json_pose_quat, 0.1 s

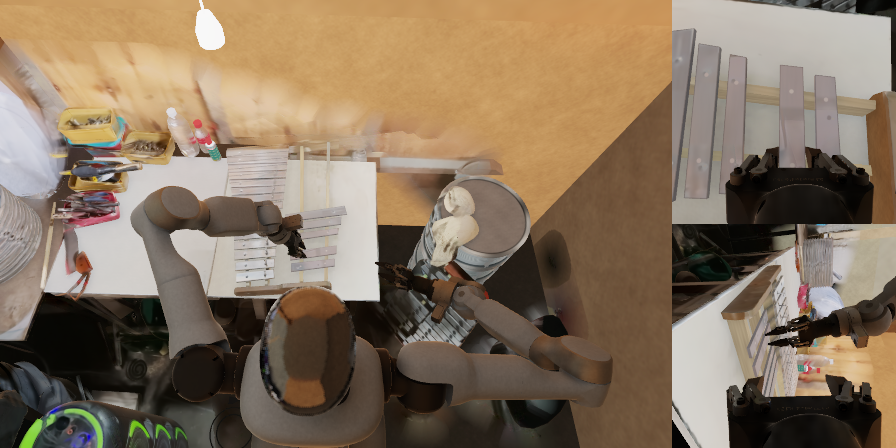R 369 -182 181, 43 87 -25, 9 23 97, 74. L 474 68 60, 5 -36 -93, -99 -15 0, 33. Camera -115 -30 1385, 47 -1 -88, 2 -100 2
{"right": {"position": [0.369, -0.182, 0.181], "rotation": [0.148, 0.174, 0.771, 0.594], "gripper": 0.074}, "left": {"position": [0.474, 0.068, 0.060], "rotation": [0.120, 0.744, -0.642, 0.140], "gripper": 0.033}}

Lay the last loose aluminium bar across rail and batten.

{"right": {"position": [0.369, -0.181, 0.181], "gripper": 0.075}, "left": {"position": [0.473, 0.069, 0.059], "rotation": [0.122, 0.743, -0.642, 0.143], "gripper": 0.045}}
